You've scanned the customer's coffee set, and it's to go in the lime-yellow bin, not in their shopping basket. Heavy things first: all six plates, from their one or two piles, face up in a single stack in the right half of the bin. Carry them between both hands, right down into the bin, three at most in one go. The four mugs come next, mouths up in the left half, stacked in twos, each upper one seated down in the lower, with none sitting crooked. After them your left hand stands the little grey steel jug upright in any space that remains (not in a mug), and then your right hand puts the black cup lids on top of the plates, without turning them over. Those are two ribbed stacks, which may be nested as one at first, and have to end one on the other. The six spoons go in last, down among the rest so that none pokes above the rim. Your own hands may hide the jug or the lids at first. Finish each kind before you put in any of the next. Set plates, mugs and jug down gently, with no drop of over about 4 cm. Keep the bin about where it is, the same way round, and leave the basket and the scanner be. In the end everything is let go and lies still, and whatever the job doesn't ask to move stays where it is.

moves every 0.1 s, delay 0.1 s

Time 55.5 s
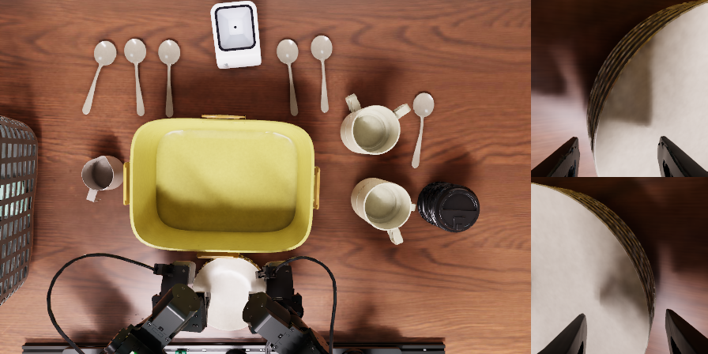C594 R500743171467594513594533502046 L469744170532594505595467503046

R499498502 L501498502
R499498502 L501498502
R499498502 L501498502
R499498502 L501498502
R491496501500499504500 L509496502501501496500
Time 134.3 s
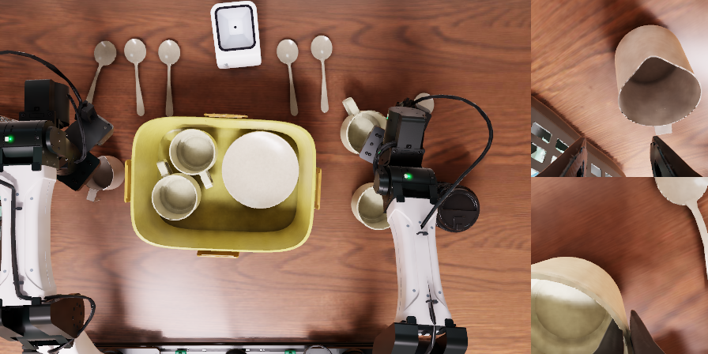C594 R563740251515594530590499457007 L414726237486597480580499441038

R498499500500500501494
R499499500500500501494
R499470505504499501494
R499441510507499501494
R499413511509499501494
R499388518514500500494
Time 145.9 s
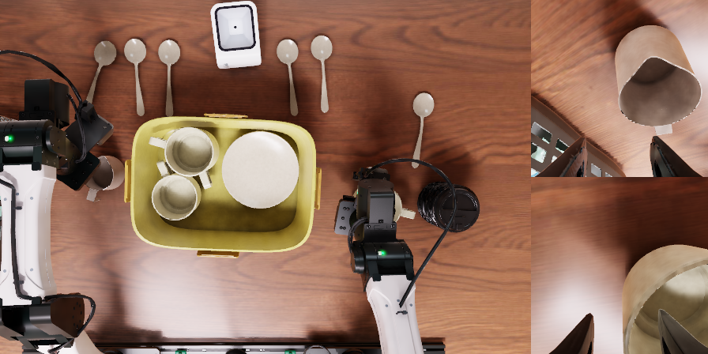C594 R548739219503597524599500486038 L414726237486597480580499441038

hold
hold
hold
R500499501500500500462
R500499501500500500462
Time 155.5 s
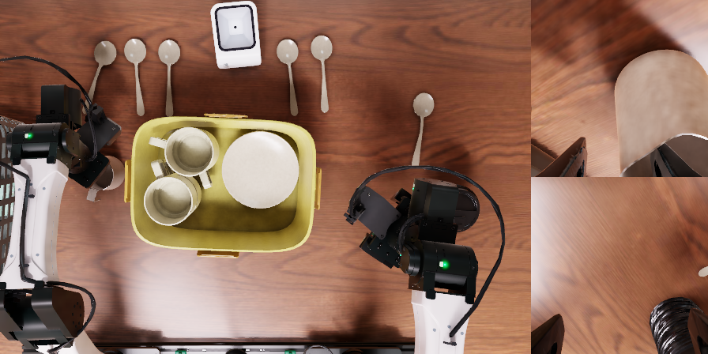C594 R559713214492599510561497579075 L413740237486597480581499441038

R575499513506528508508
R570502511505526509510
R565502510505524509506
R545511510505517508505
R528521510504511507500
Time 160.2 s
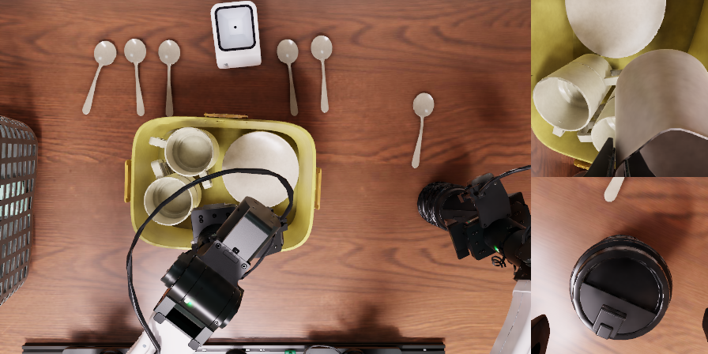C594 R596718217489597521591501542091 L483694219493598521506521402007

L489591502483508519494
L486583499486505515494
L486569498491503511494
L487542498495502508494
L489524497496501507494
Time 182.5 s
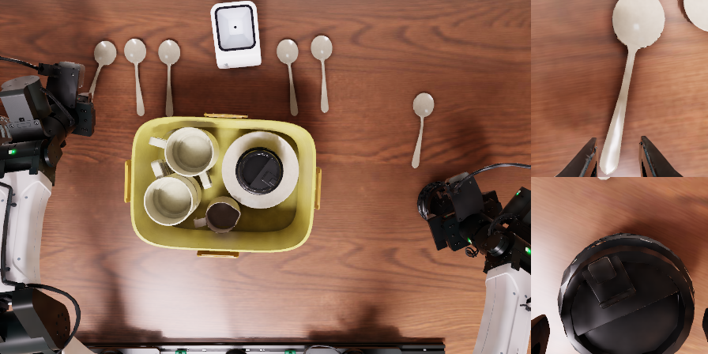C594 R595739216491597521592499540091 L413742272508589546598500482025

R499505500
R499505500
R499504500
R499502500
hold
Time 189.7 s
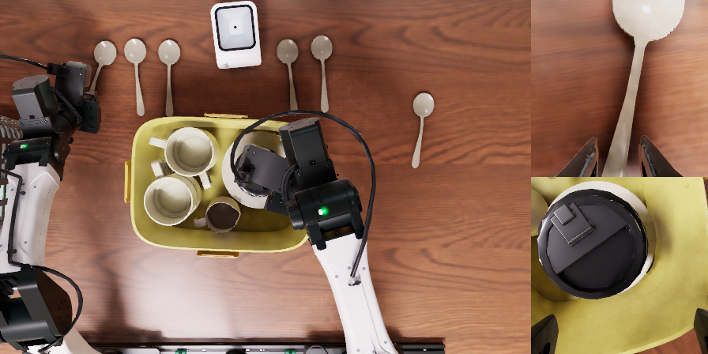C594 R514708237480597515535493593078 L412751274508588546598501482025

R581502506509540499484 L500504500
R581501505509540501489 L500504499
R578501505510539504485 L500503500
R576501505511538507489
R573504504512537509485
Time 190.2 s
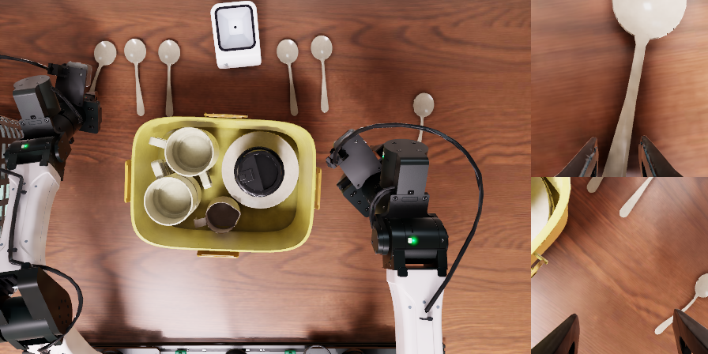C594 R547708241491591540576481562053 L412752274508588546598501482025

R572508504512536511490
R566516503512534514487
R561522503513532516491
R544538502511528517492
R530551501508524518495
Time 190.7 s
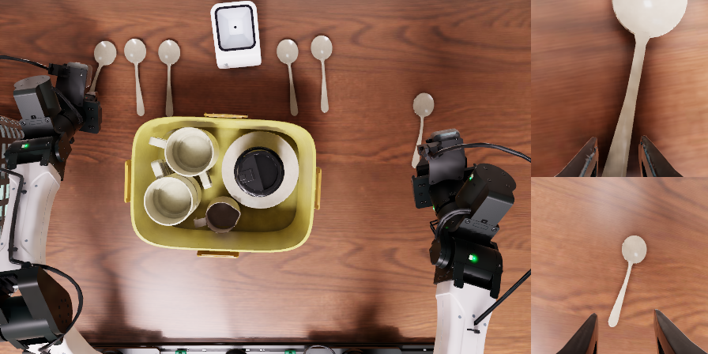C594 R578712245505579562597481516032 L412753274508588546598501482025

R511566499506519518500
R501580499505517517500
R495582495501512515500
R493575494497509513500
R494548496497505509500
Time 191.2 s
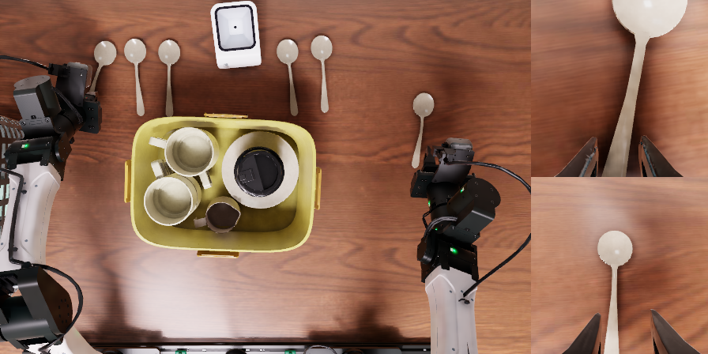C594 R584734246509568573600495493029 L412753274508588546598501482025

R495528498497503506500
R496516499497502504500
R497514500497501503500
R497514500497501503500
R497514500497501503500
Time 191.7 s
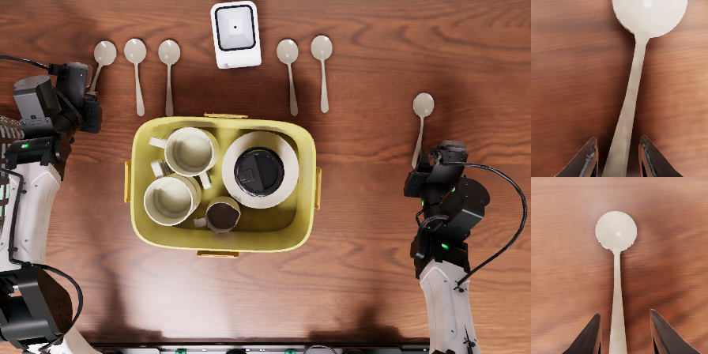C594 R584740245508569572599499490029 L412753274508588546598501482025

R498512500497501503500
R498507501
R499502502
R499499503
R499498503
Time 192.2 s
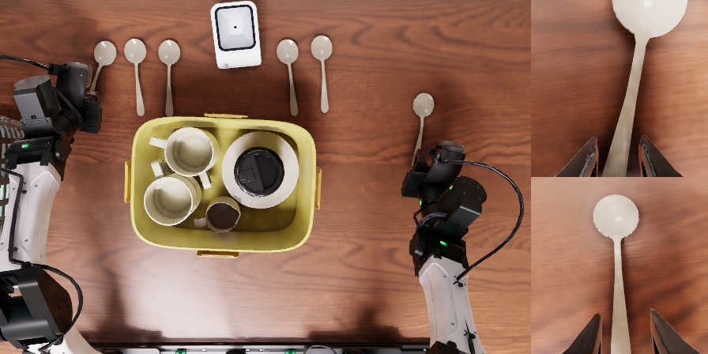C594 R583744245508571570599501488029 L412753274508588546598501482025

R499498503
R500497503
R500497503
R500498502
hold
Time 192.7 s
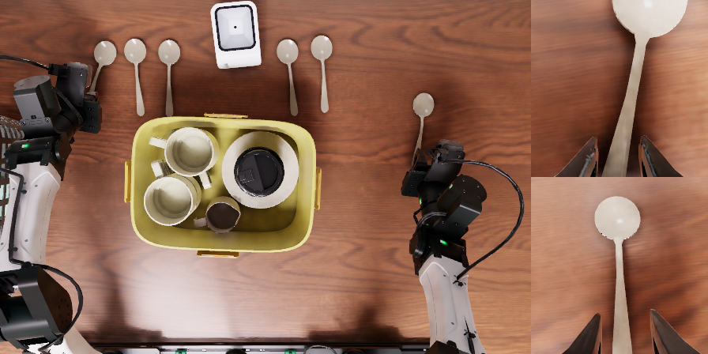C594 R583743245507571570599501489029 L412753274508588546598501482025

hold
hold
hold
L500499500499500500475
L500499500499500500475
L500500499499500500488
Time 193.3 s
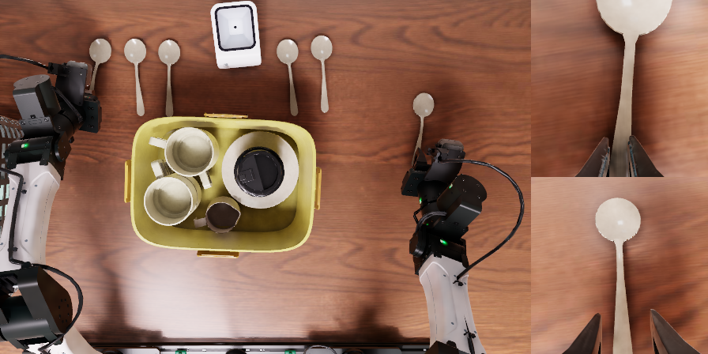C594 R583743245507571570599501489029 L412752274508588547598501481012

L500503497498500499489
L500501498499500499489
L499469505503500500490
L498439511507500501490
L498414511508500501490
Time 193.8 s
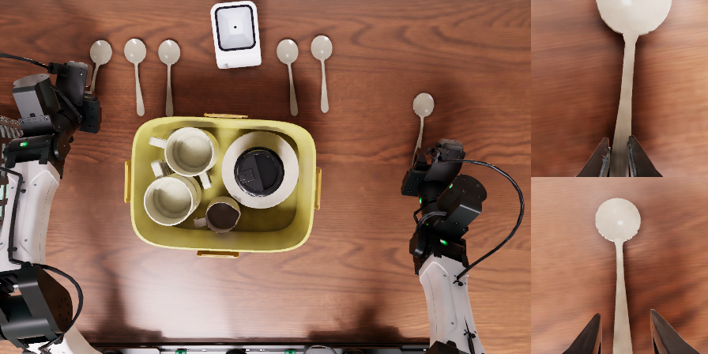C594 R583743245507571570599501489029 L412752273509590544598500481011

L499393510510500501490
L499380508512500501490
L500378505512500501490
L510395497507498498490
L520412491502496495490
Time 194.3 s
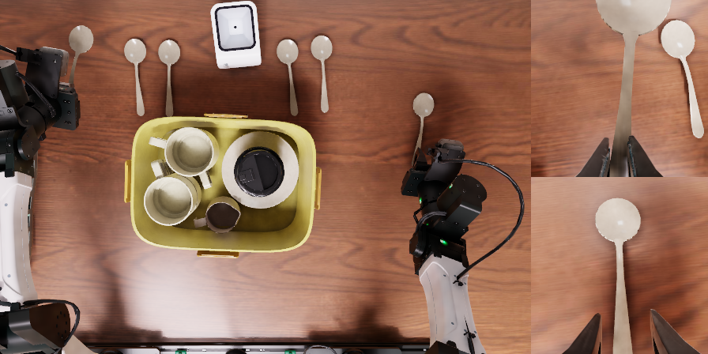C594 R583743245507571570599501489029 L413720273509590543598499481011

L532415483503492491490
L541417479505487487490
L555438469499483481490
L562446462497478477490
L566457458492474475490
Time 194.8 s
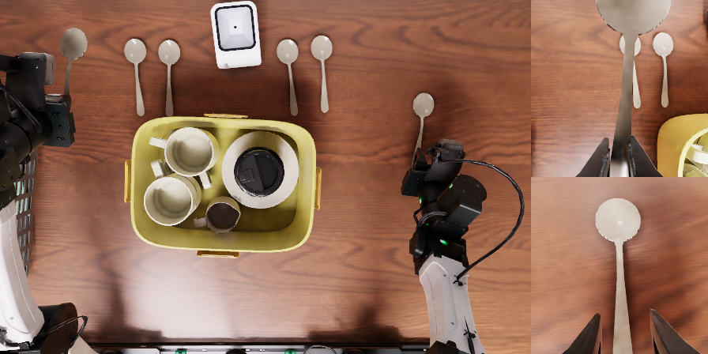C594 R583743245507571570599501489029 L425693264514590541599488494011

L567463452488472474490
L565473452483471475490
L564480454481470476490
L563488453478469478490
L563493450475469480490
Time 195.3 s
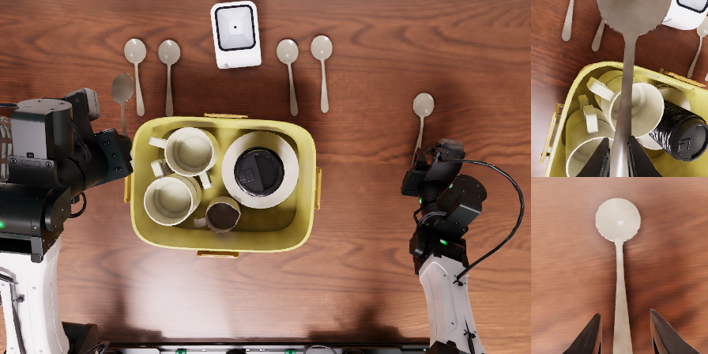C594 R583743245507571570599501489029 L451687247527593525589466529011

L563492445473469481490
L564490446473468482490
L563488446472468484490
L562488446471468486490
L561497448468469490490
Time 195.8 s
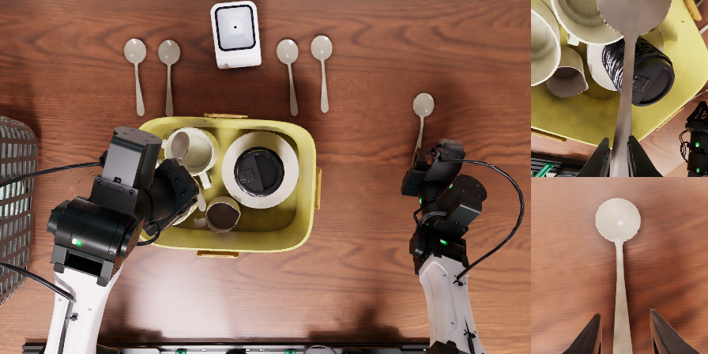C594 R583743245507571570599501489029 L474688231539592506569467565011

L560507451464469493490
L557507452467471493490
L555508453469472493490
L542517461475476495490
L530517466480481496490
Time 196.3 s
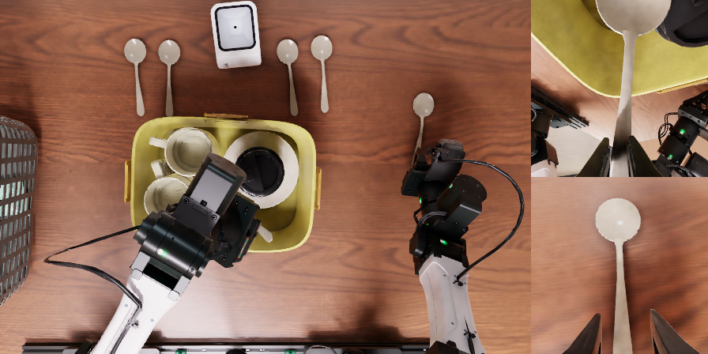C594 R583743245507571570599501489029 L501695213548586485539494592011

L514530477487487497490
L506545485492491498490
L500554488493495501490
L497553488492497502490
L498535490494498501490
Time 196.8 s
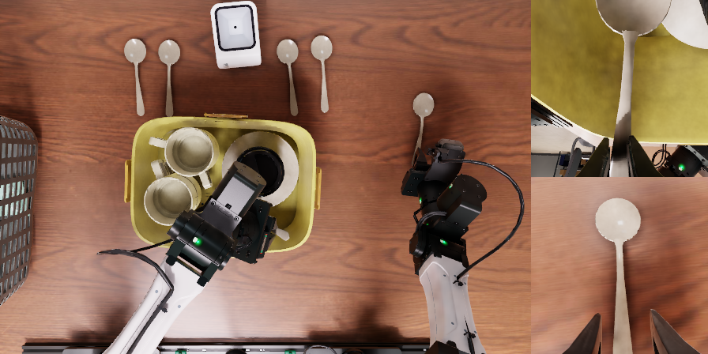C594 R583743245507571570599501489029 L507715210552583482527505596011

L498525491495498501490
L498521494496498501490
L497521495496498501490
L498517494497499501490
L498512494497499501490
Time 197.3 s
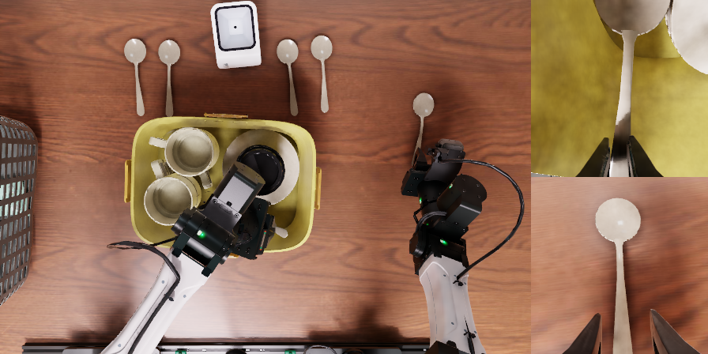C594 R583743245507571570599501489029 L507723209553583480525507596011

L498507494
L498506494
L498506494
L498506494
L499504495
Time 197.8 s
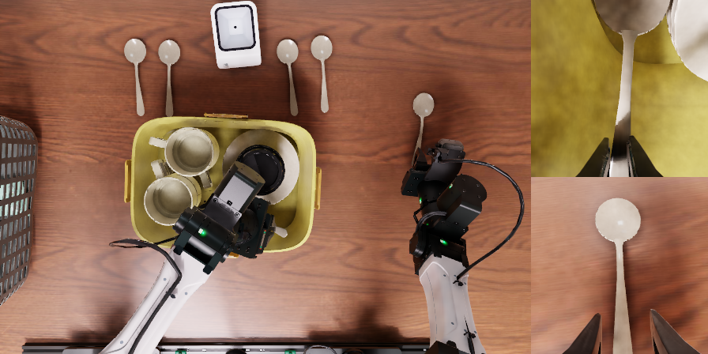C594 R583743245507571570599501489029 L507724209552583480525507596011

L500502496
L500500498
hold
L501498499
L501498499
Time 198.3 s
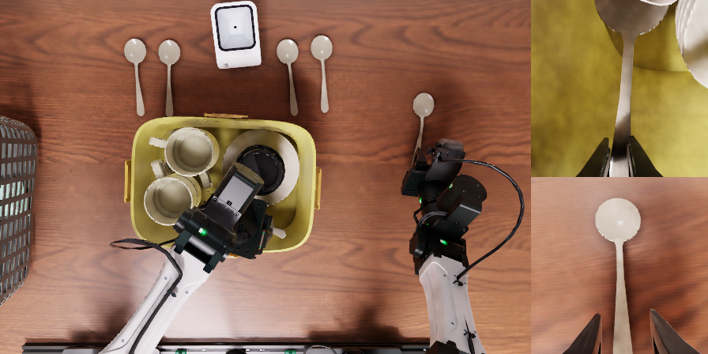C594 R583743245507571570599501489029 L506726208552583479524509597011

L500498500
L500498500
L500498500
L501498500
L501498500
L500498500
R500508505501499499500 L500498500500500499514
R499516511 L500498500500500500511
R499526507 L502473503503501498508
R500530501 L504449506507501496500
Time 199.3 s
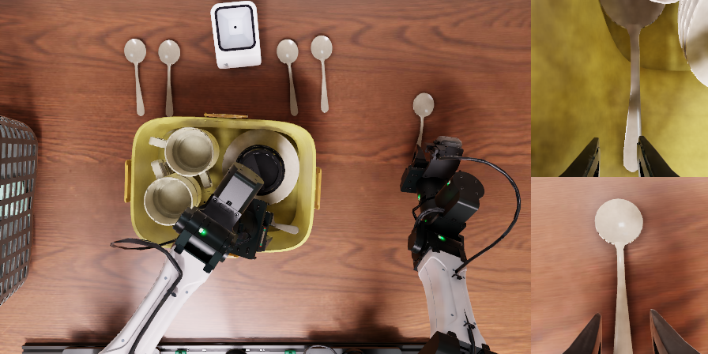C594 R583746247507570571599501489029 L506725207552583478524510597022

R501520497 L504429508515506498500
R500513493 L501418508523511502500
R500507493 L490440517524513506500
R500506493 L481467526522514509500
R500506493 L461492542520515512500
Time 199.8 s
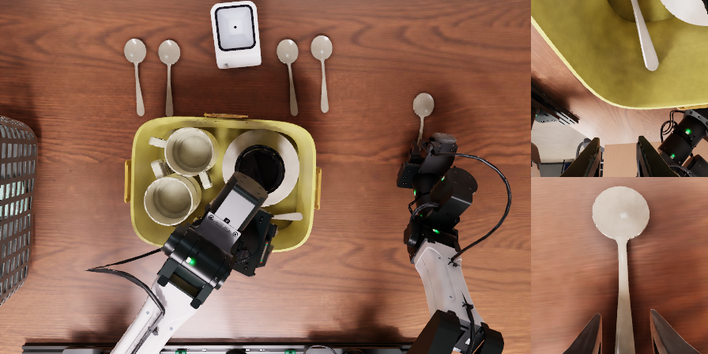C594 R583751249507569572599501490029 L506702208550586486532497595022

R500506493 L447505556520517513500
R500507493 L434512568521518515500
R500505494 L430512569522521517500
R501503497 L431508568523524517500
R501502498 L430507566523525518500
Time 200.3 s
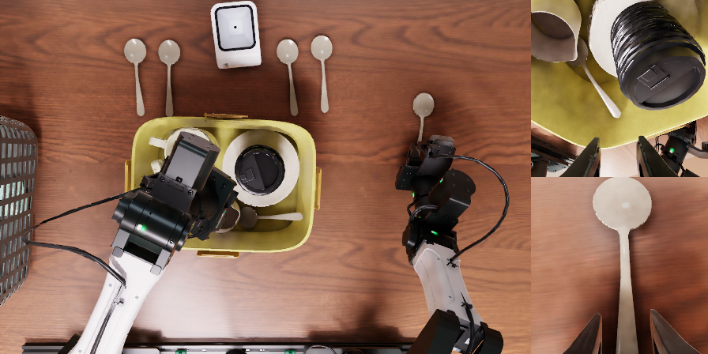C594 R582752248507570571599501490029 L486700229537593499549482585022

L429507567525525519500
L428507568527524520500
L427506565527523522505
L426505565528522524505
L427505561525521527500
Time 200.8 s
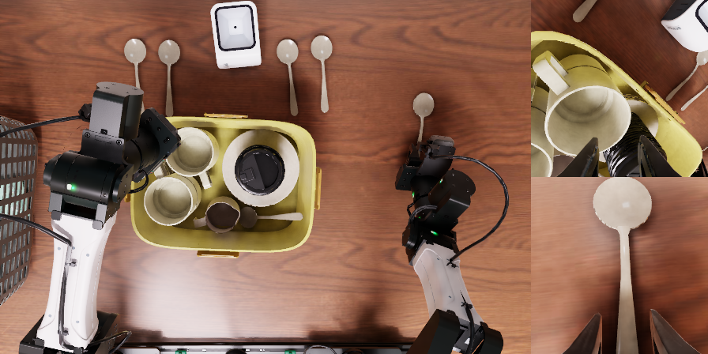C594 R582752247507570571599501490029 L460699255524594525571465561025

L428509555521519529500
L441520543512516527500
L452529533506513525500
L473553519495512522500
L487570508488512520500
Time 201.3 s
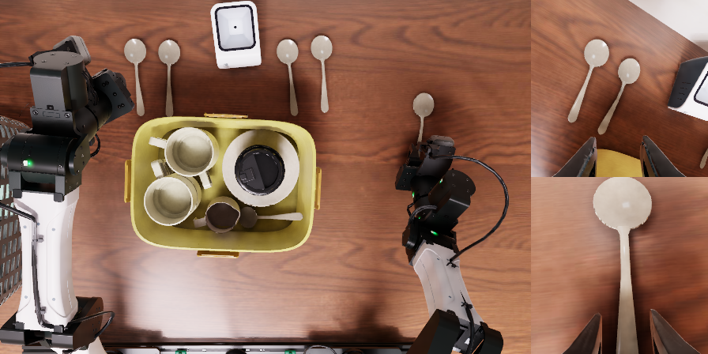C594 R582752247507570571599501490029 L440702275509588546589472536026

L492592501483512519500
L493605498481513519500
L496594497487511516500
L497578497492509512500
L495545496496505509500
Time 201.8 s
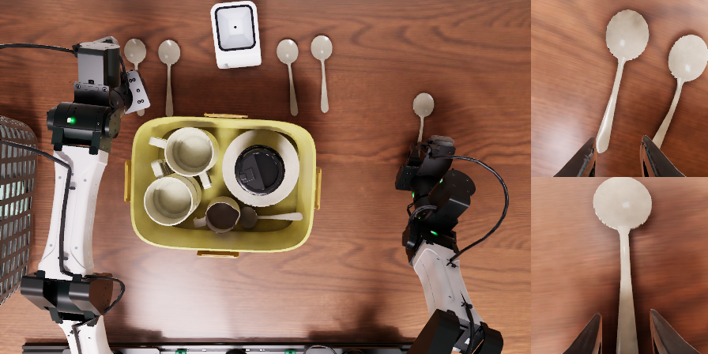C594 R582752247507570571599501490029 L438734276499595531596492526026

L494523497497503507500
L495513499498502506500
L495510500499501505500
L496510499499501505500
L496511499498501505500
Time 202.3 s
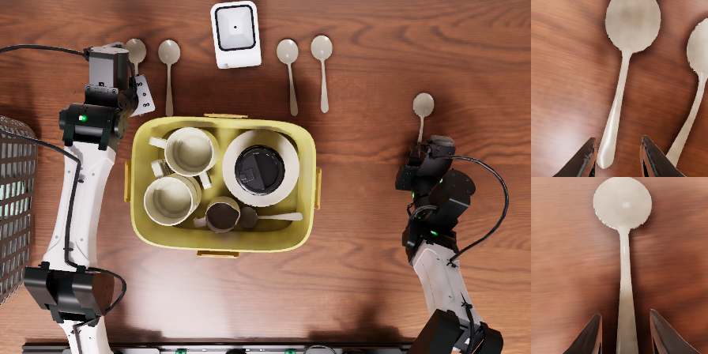C594 R582752247507570571600501490028 L438740275497595530597495523026

L497509498498501504500
L498507499499501503500
L499505500
L499503500
L500503500
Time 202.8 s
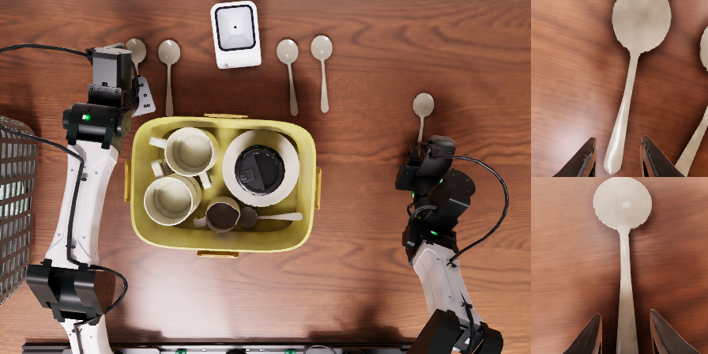C594 R582752247507570571600501490028 L437742275494596529597500522026

L500502500
hold
hold
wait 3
R499501500499500501472
R499501500499500501472
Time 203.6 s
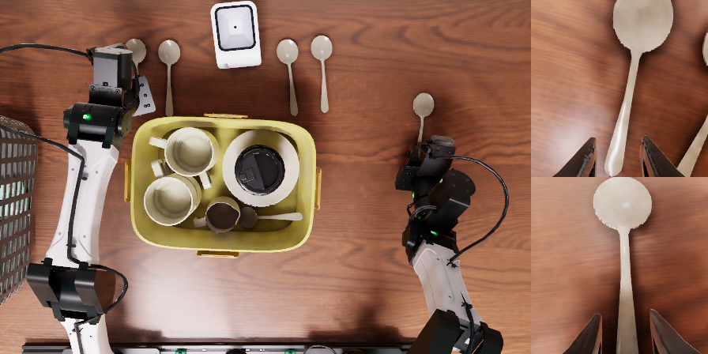C594 R582752247506570571600501490020 L437743275494596529597500522026

R501500500499501500489
R501500500499501500489
R501500500499501500489
R504471507501498496490
R506443514502496492490
R506417514499489485490
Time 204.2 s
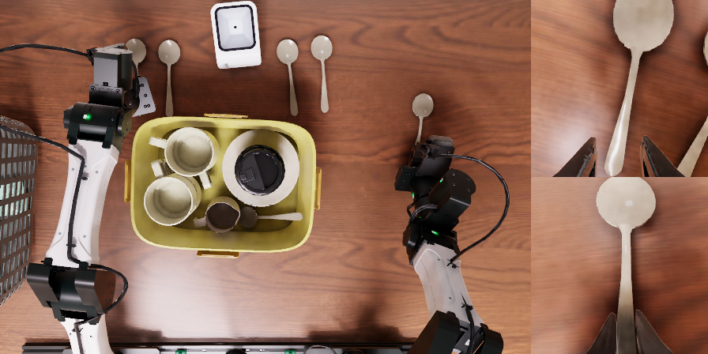C594 R581752246504573568600501492012 L437743275494596529597500522026

R508395518498482478490
R509376524501476473490
R510368526503472471490
R507379523500469472490
R505392519496467474490
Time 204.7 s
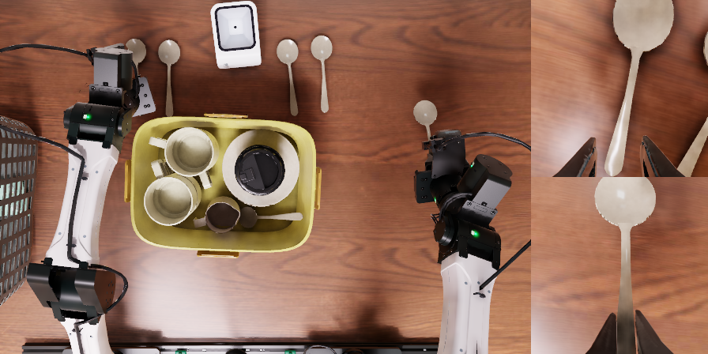C594 R582726242503587548597487518012 L437743275494596529597500522026

R499399515496466476490
R494410513495466477490
R478428503494465480490
R466438498494465481490
R448448486496466484490
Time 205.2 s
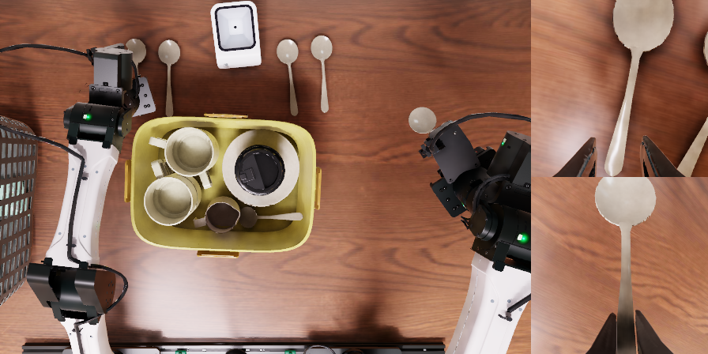C594 R579698241504595532579477557012 L437743275494596529597500522026

R437453480499467486490
R431468471497470489490
R430472466497472491490
R431473464501474493490
R431476464503475495490
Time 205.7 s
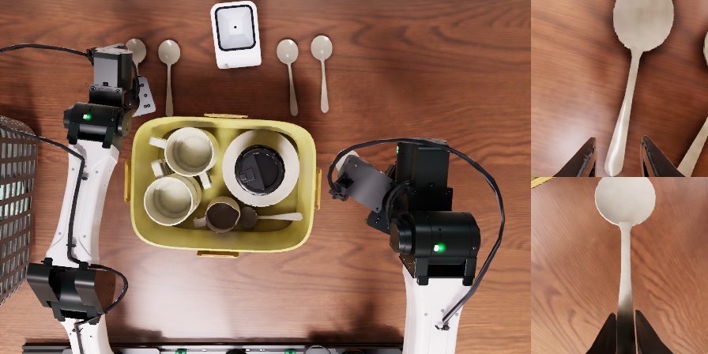C594 R549691229506599513537486592012 L437743275494596529597500522026

R429479464505475499490
R427480463505475503490
R435494468500478504490
R442507474496481503490
R458522482491487501490
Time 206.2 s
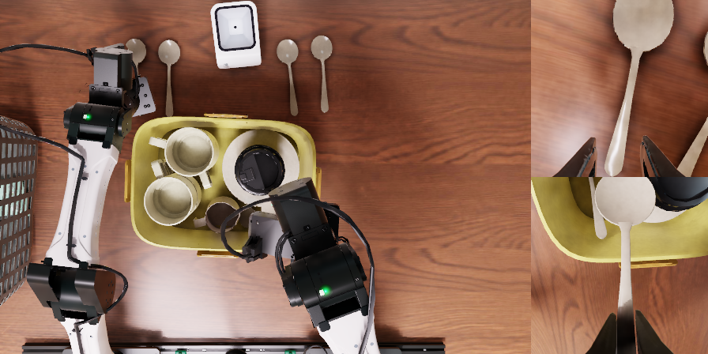C594 R519692215505600508501492600012 L437743275494596529597500522026

R468533488488491499490
R481551495489495499490
R487561500493498500490
R491554501
R493543500
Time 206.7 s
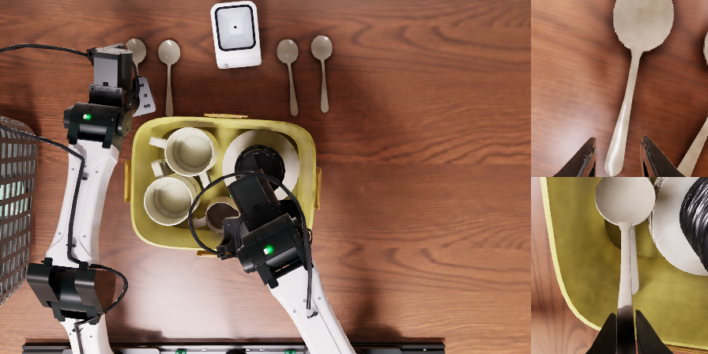C594 R511714211510599492491509599012 L437743275494596529597500522026

R493525501502499503490
R493513502503499503490
R492507504504499503490
R492506505504499503490
R492501505504500503490
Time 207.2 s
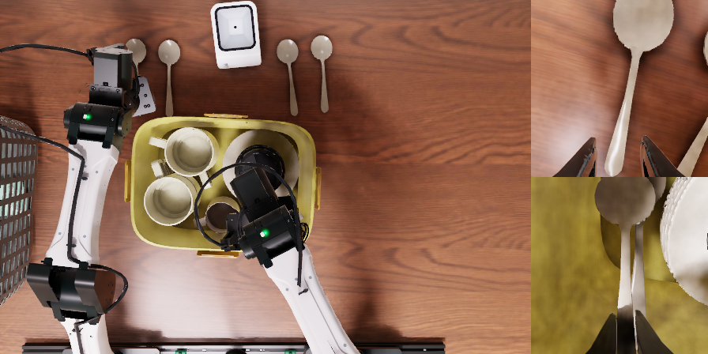C594 R512728210511599490491511599012 L437743275494596529597500522026

R492497504503500502490
R493494505503500502490
R492493506504500503490
R491492507504499503490
R492492506504500503490
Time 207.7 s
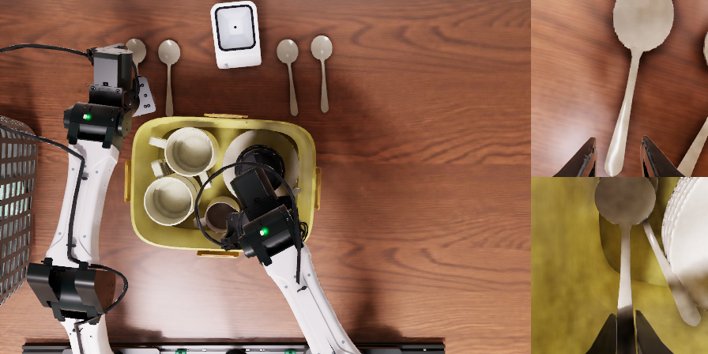C594 R512729210511599490491511599012 L437743275494596529597500522026

R492492505504500503490
R493492505504500502490
R495492505503500502490
R497492505503500502490
R498493504502501502490
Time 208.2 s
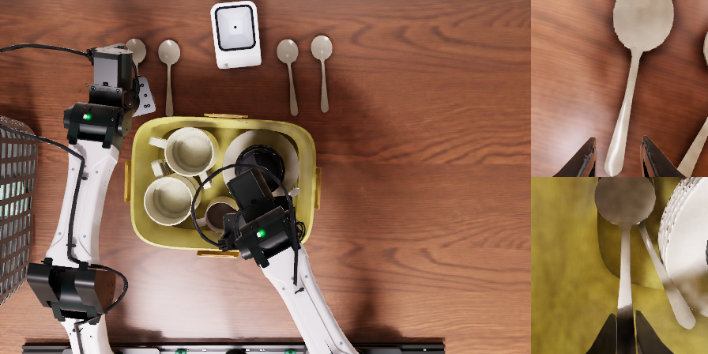C594 R510729211510599492490509599012 L437743275494596529597500522026

R499495502
R499495502
R500496501
R500497501
R500497501
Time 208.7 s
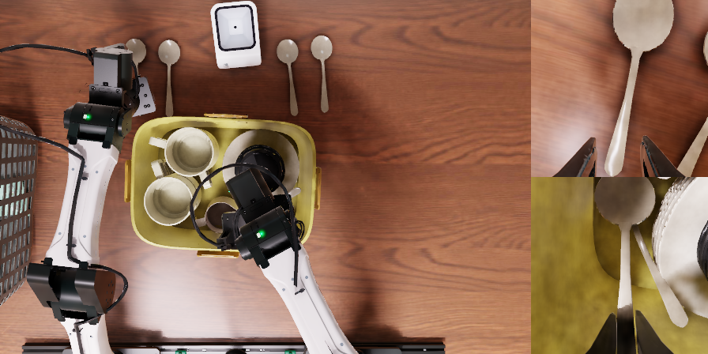C594 R509728212509599493490508599012 L437743275494596529597500522026

R500497501
R500498500
hold
hold
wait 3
R501501500500500500514 L499502501500503500500
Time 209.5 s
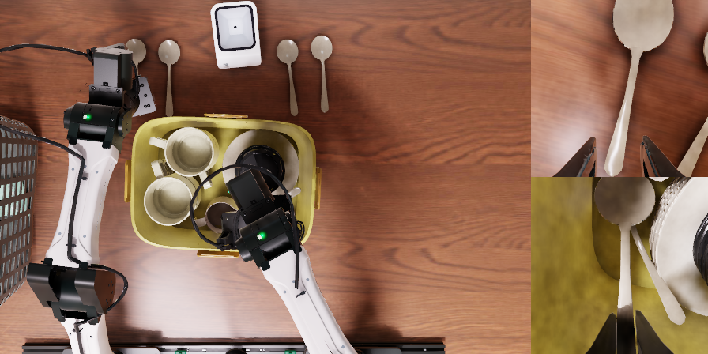C594 R509727212508599493490507599012 L437743275494596529597500522026

R501501499500500500511 L498505503501506499500
R498479502503499501508 L500510505502512500500
R497456505506499503500 L501513505502517501500
R499437508511509503500 L499520503501514502500
R502430509515519503500 L498526502501510502500
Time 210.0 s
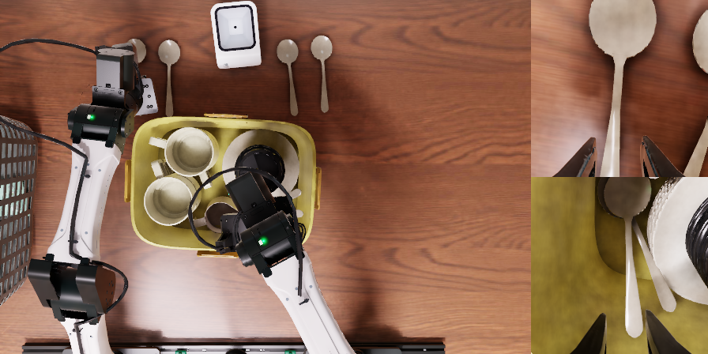C594 R509720212507600496491505599023 L438747277497595532599499510026

R511449520514529502500 L496521500499506501500
R519470534512535501500 L495514497498503501500
R527489550511539501500 L495508499
R532500561511540502500 L495507499
R533511566509540504500 L495506499
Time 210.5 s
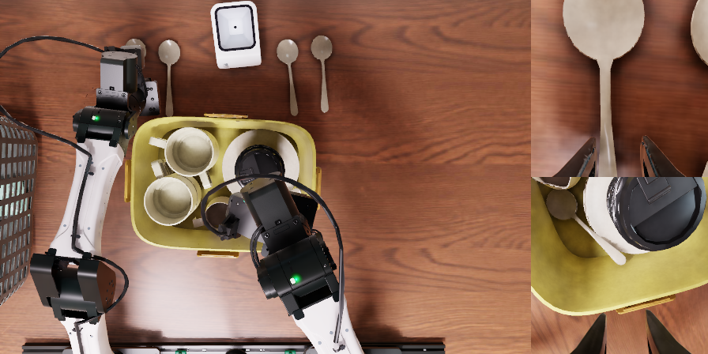C594 R512698223500599516527485595023 L439751277499594534600501503026

R533515568509539505500 L495506499
R532514568508538508500 L495506499
R530513568508538511500 L496506499
R529514568509537513504 L497505499
R529516567509537514500 L499502500
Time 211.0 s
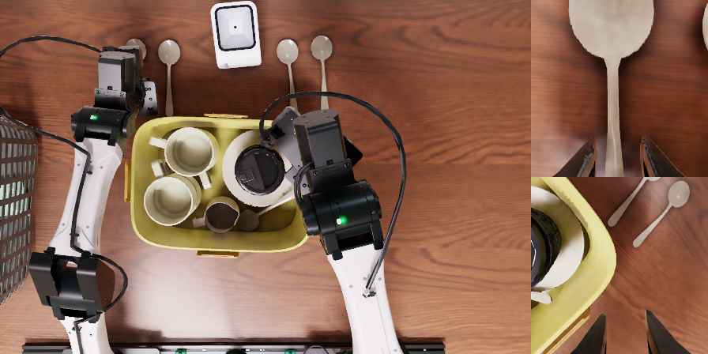C594 R524697250499594533571477567023 L438752277498594533600501503026

R526533558505535515500
R524550550502533516500
R517564536501529516500
R511570525502526515500
R504590506498523514500
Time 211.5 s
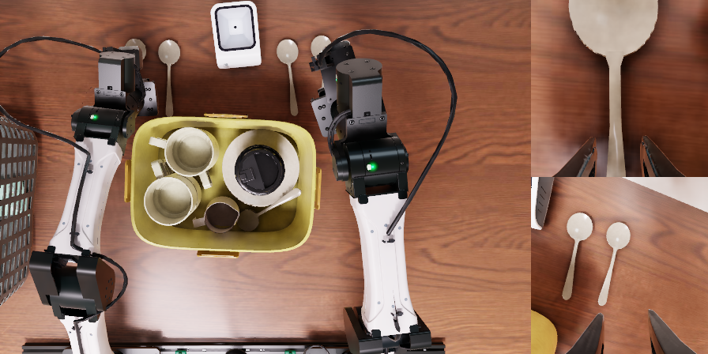C594 R533706274497587550595486529026 L437753277498595532600501503026

R501593496498521513500
R501580490497516510500
R501568489496511506500
R501543492497506503500
R501530492496504501500
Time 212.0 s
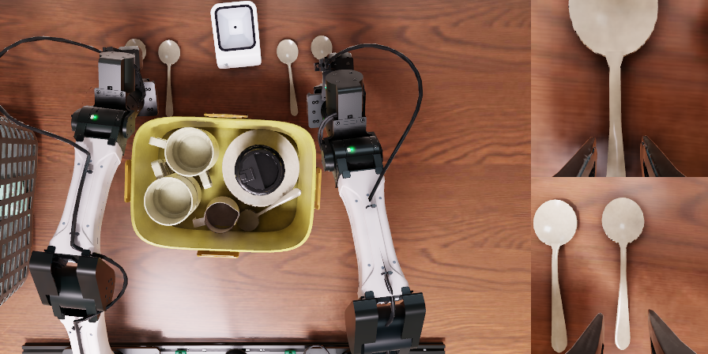C594 R532736276496585553600499509026 L437753277498595532600501503026

R502525492495502500500
R502522494495502500500
R502522494496501499500
R502522494496501499500
R503521494495501499500
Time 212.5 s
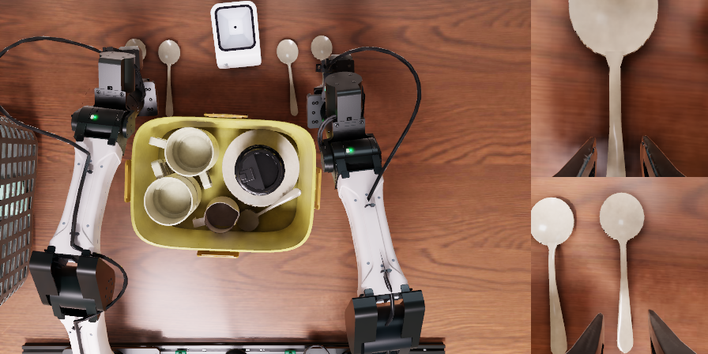C594 R532738275496585553600501507026 L437753277498595532600501503026

R503518495496500499500
R502514497497500499500
R501508497
R500502499
hold
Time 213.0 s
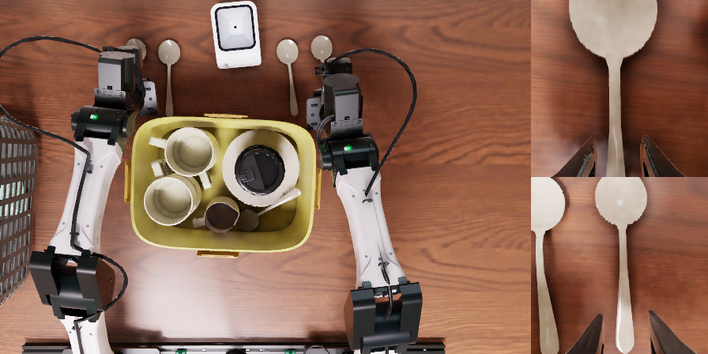C594 R533742274496587550600501506026 L437752277498594533600501503026

hold
hold
L500500499500500500473
L500500499500500500473
L500500499500500500492
L500500499500500500491
